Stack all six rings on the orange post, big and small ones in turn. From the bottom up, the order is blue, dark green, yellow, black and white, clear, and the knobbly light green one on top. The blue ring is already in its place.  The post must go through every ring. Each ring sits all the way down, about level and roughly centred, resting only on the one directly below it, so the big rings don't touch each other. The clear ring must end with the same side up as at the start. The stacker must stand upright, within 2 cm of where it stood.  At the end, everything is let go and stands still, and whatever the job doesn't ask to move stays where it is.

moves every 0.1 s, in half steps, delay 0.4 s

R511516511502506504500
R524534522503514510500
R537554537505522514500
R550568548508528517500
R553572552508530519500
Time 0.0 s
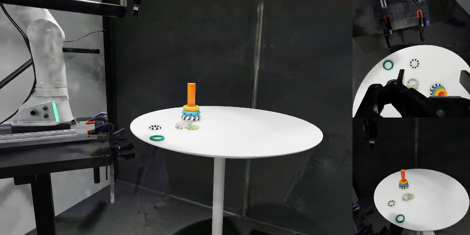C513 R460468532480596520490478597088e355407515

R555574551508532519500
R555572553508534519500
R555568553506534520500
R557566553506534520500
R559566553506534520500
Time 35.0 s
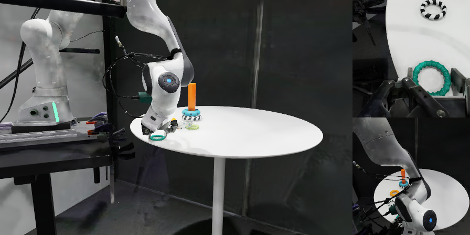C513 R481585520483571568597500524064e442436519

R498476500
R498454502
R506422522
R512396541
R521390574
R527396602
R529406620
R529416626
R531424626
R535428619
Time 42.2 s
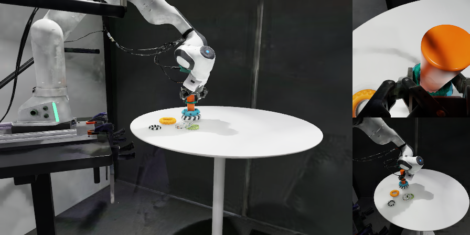C513 R519563606483571568597502522063e440439548

R510540505
R511538507
R511536507
R513530507
R513524507
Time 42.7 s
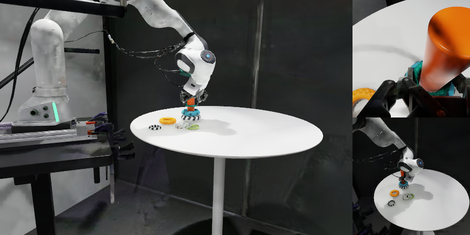C513 R519567606483571568597502522063e442441549

R512520505
R512518505
R512516505
R513516507
R510516505
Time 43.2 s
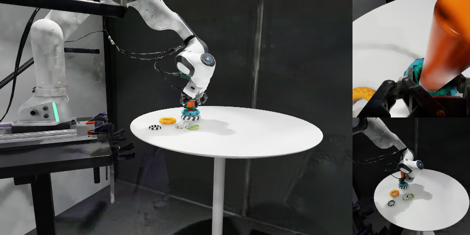C513 R519570606483571568597502522063e443443549

R508514503
R504508502
R504502502
hold
hold
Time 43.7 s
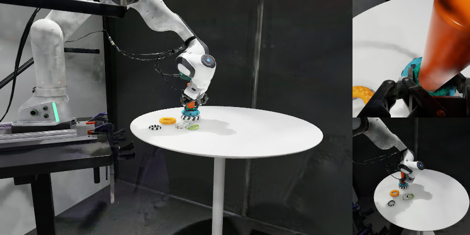C513 R520572607483571569597500524063e443444549

hold
hold
hold
hold
hold
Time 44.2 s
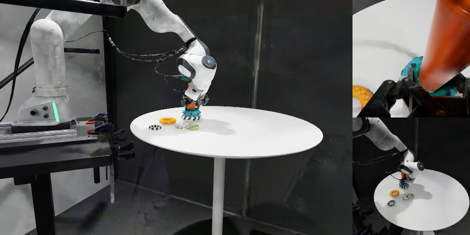C513 R521572607483570569597500524063e444445549

hold
hold
R498498498498502502524
R498498498498502502524
R498498498498502502524
R496498500498500502517
R496498500498500502508
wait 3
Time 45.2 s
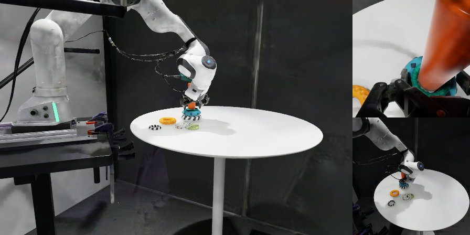C513 R521572607483570569597499524084e444446549

hold
hold
hold
R498498496
R504488474
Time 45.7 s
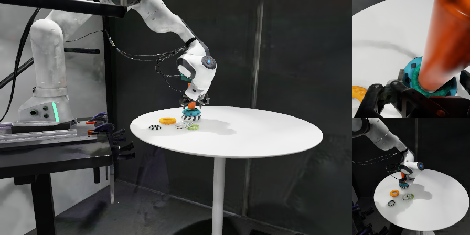C513 R521572607483570569597500523087e444445549

R510476453
R500476428502500502500
R486480413506498503500
R471486404510496503500
R446496414512492503500
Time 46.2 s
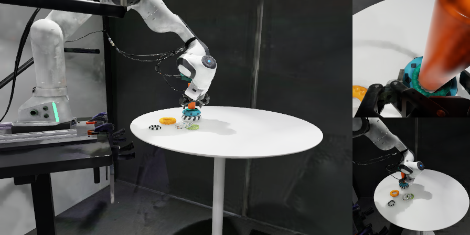C513 R522572606483571568597500524087e444445549

R424502431516490503500
R409506446518490502500
R423502467514490501500
R423500473516492501500
R428498476518492498500
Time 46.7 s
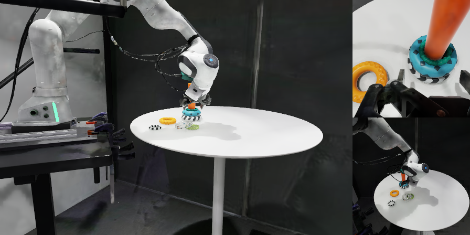C513 R520571591482570569597502523087e444442543

R430496476518494498500
R438496477518496498500
R454492484516498499500
R463490491516498497500
R471488495516498497500
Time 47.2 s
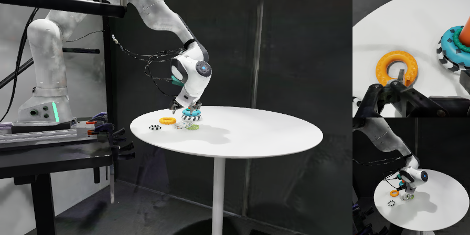C513 R506574583476566572596504528087e443440539

R476488498514498497500
R480488498514500497500
R484488497512500495500
R484488497512500495500
R484488497514500495500
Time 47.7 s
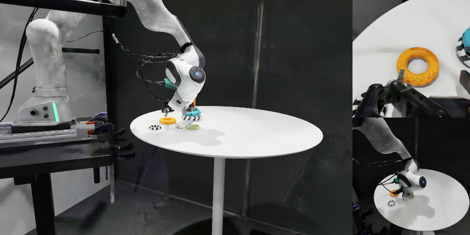C513 R497576578473562574595504531087e443438537

R486488497514500495500
R492488501512502495500
R498486502512502495500
R503484506510502495500
R505484508510502495500
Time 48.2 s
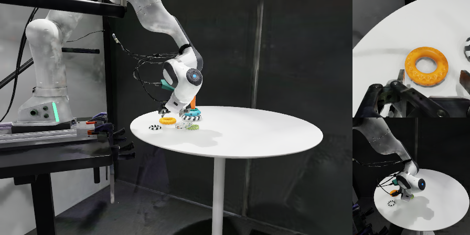C513 R493576577472561574594504533087e443438536

R505484508510502495500
R505486508510502495500
R505488506508502495500
R502492502506502497500
R502496502
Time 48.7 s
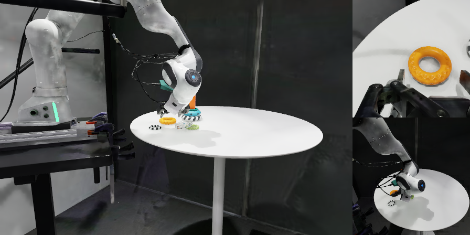C513 R492576576472560575594504533087e443438535

hold
hold
hold
hold
hold
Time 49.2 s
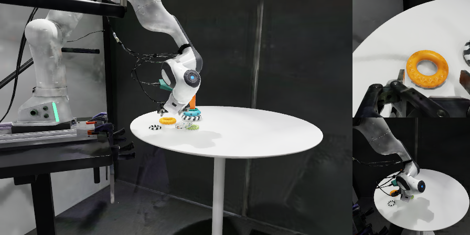C513 R493575577473557577595501532087e442437534

hold
R498520504
R499536512
R498550518500500498500
R498558520
R500562518
R503556514
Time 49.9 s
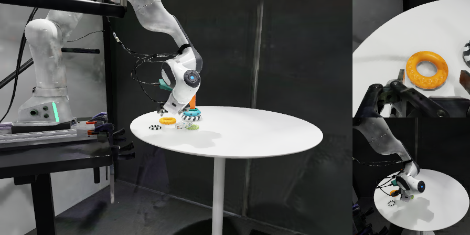C513 R493574578473557578595501532087e443438534

R507544513
R509536515
R510530517
R508526517
R506526518
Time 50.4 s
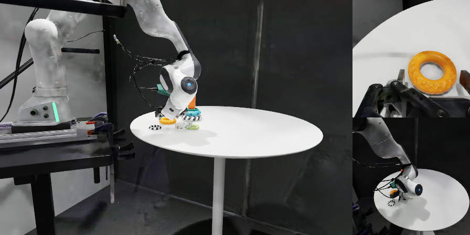C513 R490580581474555579595500532087e445441535

R503526514
R505526508
R504524504
R506524499
R506524499
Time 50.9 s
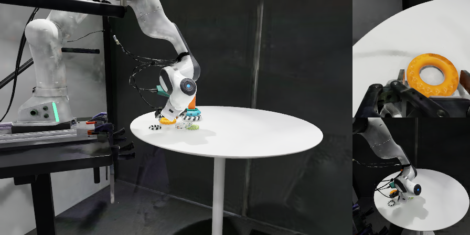C513 R490581584474555579595500532087e445441536

R506524499
R506524499
R506520499
R506514501
R506510501
R506504499
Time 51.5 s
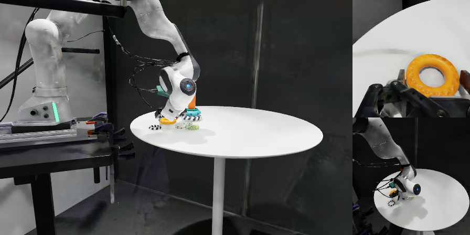C513 R490582585474556579595500532087e445442537

R504500498
R502498498
R500496498
R500496498
R500498498
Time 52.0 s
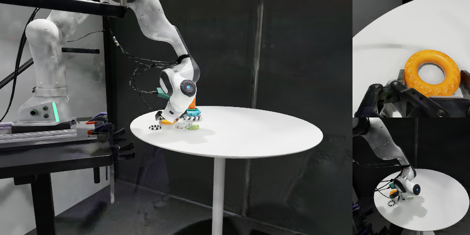C513 R490585585474557578595500532087e446443538

R500498498
R498496498
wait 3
R498496500500500502460
R498496500500500502460
R498498500500500502460
R498498500500500502460
R498498500500500502460
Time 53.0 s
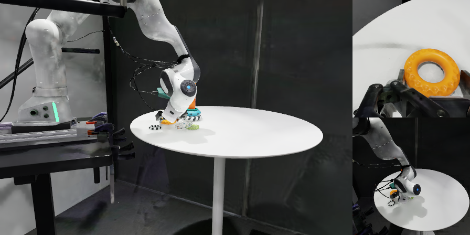C513 R491585585474558578595500532086e446443538

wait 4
R498474500
R498450500
R498412500
R496382498
R492360497496500500490
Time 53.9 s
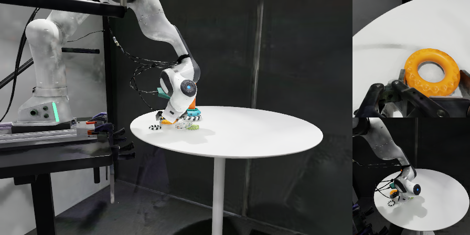C513 R490584585474557578595500532085e445443537

R488348495
R481344494496504500490
R479344492496504500490
R477342492496506500490
R479342492496508500490
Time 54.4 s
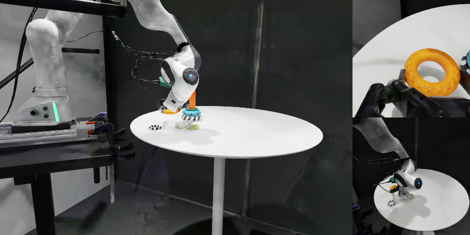C513 R493572586475556579595500531085e441436537

R498360504496508500490
R520378516496508500490
R541428530496504500490
R558472541
R553504533
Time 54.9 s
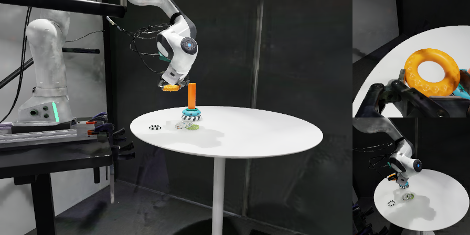C513 R494540586478556580597500526085e424419534

R566524538
R576534543
R569532536
R572530540
R570526538
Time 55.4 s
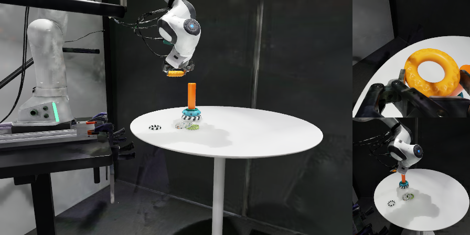C513 R500526592481556581597500523085e418415534

R568522538
R559518535
R553516531
R547516528
R540514525
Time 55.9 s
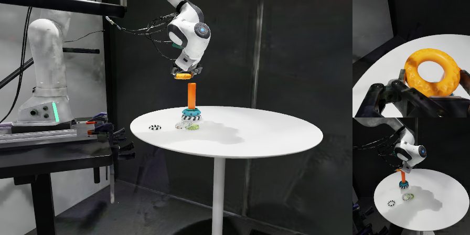C513 R509530597480557580597501524085e425420536

R536512521
R532512521
R530510521
R530510521
R526510520
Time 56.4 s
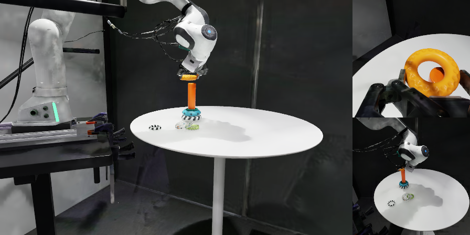C513 R517532601480558579597501524085e431425538

R522508516
R517508513
R513506511
R513506509
R511504507
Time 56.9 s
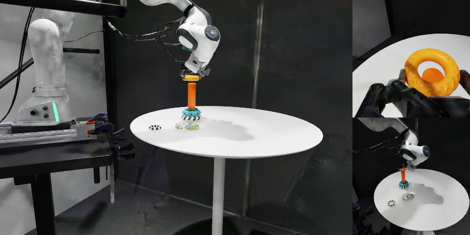C513 R520533603480558579597501524085e433427539

R509504505
R504502502
hold
R500496498
R500496498
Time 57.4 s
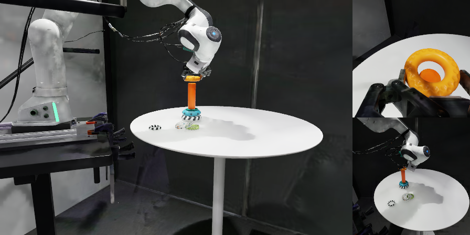C513 R521534604480558579597501524085e434429540

hold
hold
hold
hold
hold
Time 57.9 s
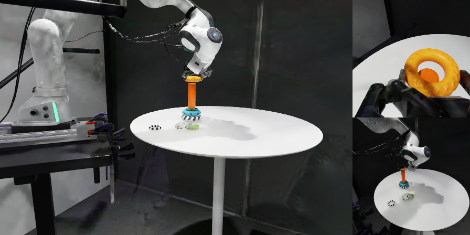C513 R522534604480557580597501524085e435430539

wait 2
R498508498
R498518498500500496490
R500528498
R500538498
R500548498
R502552498
R504562498497500494490
R506570497497500494490
R508586499497500494490
R510600499499500494490
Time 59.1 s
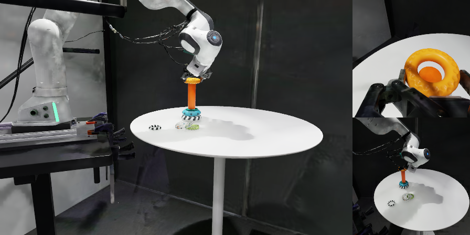C513 R521537604479556580597502524085e436431540

R510590499499500494490
R514588501499500494490
R516580501499500492490
R516572501499500492490
R514564501497500492490
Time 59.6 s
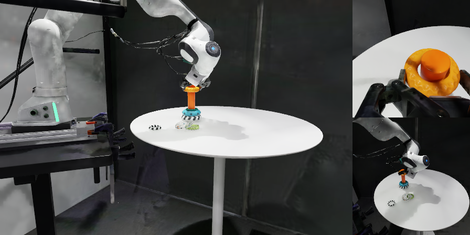C513 R520549604479557580597502523085e440436541

R514548499497500492490
R512542499497498494490
R512538499
R510536499
R508538499
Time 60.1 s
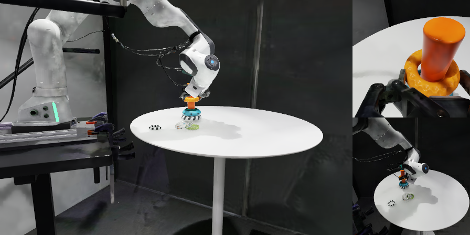C513 R520561604480556580597502523085e444442542

R508538499
R508536497
R508536497500500496490
R508530497
R508524499
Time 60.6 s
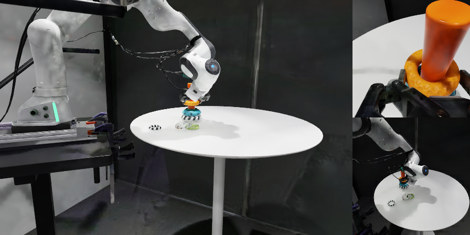C513 R520565604479557580597502523085e446445542

R508520499497500494490
R508516499497498494490
R508512499497500494490
R506510499
R504506498
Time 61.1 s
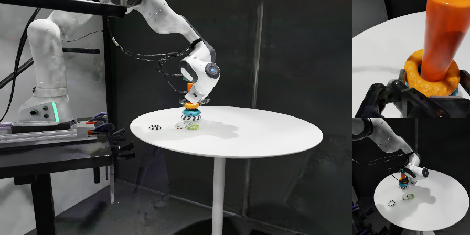C513 R520568604479556580597503523085e447447542

hold
hold
hold
hold
R498500500500500500514
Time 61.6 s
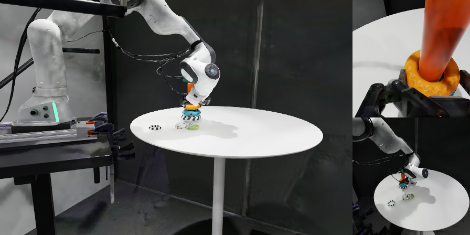C513 R521570604481557579597501523085e448448542

hold
hold
hold
hold
hold
hold
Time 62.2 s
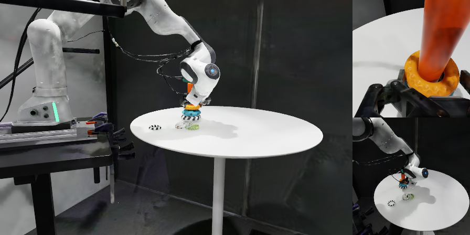C513 R521570604481558579597501523088e448448542

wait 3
R504494476
R510490451
R503486423498500500491
R491480404498498500491
R477474396498496502493
R469474422498494502500
R446478433496494502500
R426484440494494503500
R408492438492492503500
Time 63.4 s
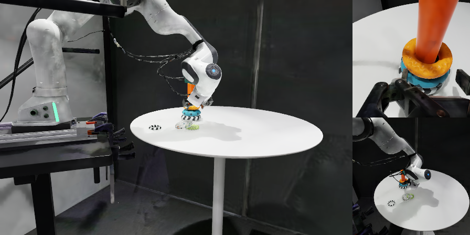C513 R524570595484559579598499521078e448448540

R419490445492494503500
R418492441492494501500
R416494439490496499500
R410496434488496499500
R423492443490496499500
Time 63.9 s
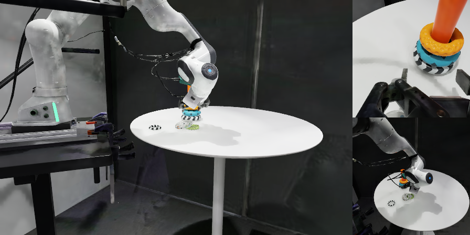C513 R517570583483560578598500522078e446443536

R421492443490496499500
R420492439490496499500
R414494433490496499500
R427492444492498499500
R425492442492498499500
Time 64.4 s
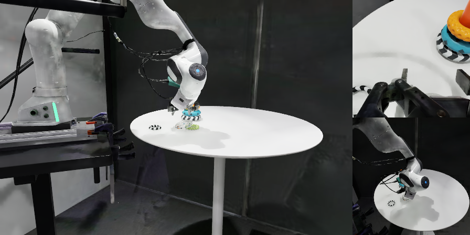C513 R505573574483563576598500522078e442437534

R427492444492498499500
R429490446490496499500
R435488450492496499500
R450486460494496499500
R459484466494496499500
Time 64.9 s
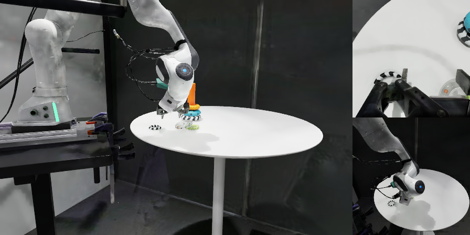C513 R493575565483566573598501522078e438432533

R465486469494496499500
R469486471496496498500
R472486474
R476484474496498498500
R478484474
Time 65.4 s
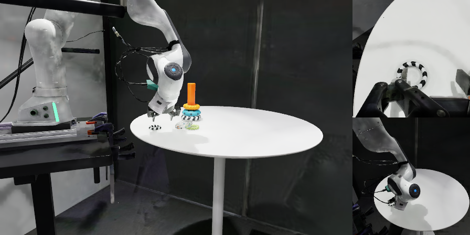C513 R484577558483569571598501522078e436429531

R478484476
R480484478
R484484481
R489482485
R493482487
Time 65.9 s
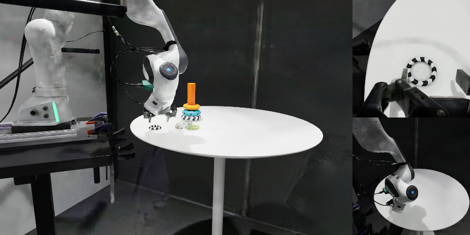C513 R480577555484570570598501522078e435428531

R495482488
R495482488
R495484488
R495484488
R497488492
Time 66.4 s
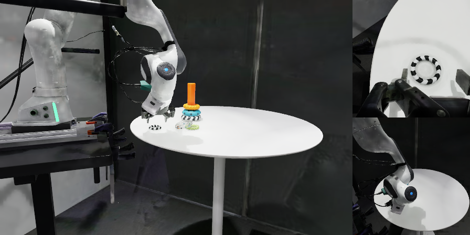C513 R478577554484570570598501522078e434427530

R498492496
hold
hold
R500504502
R500504502
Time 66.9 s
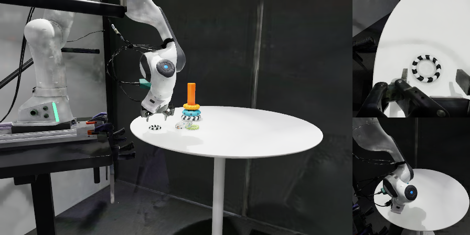C513 R478575553484570569597500523078e432425530

R502504502
R502504502
R502504502
R502504502
R502504502
R502504502
R501516512
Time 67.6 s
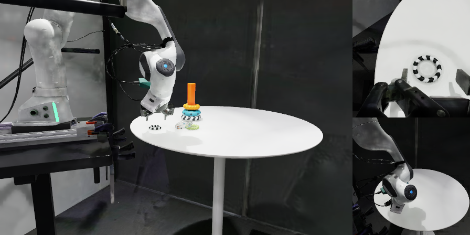C513 R477575553484570569597500523078e432425529

R498530522
R499540530498498498500
R501542532
R505540532
R508534527
R510526519502502496500
R511524515504502496500
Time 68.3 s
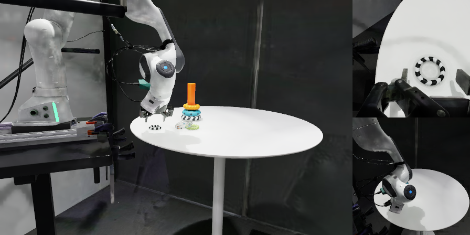C513 R476577554482571568597501524078e433426530

R511522513503502494500
R509522515503504494500
R507524515503502494500
R507520513504502496500
R509516509503502494500
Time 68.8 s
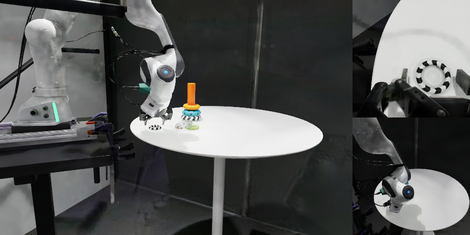C513 R475582559480571567597503525078e435428532

R511512507503502494500
R512508505503502494500
R512508505503502494500
R512506505503502494500
R509508505
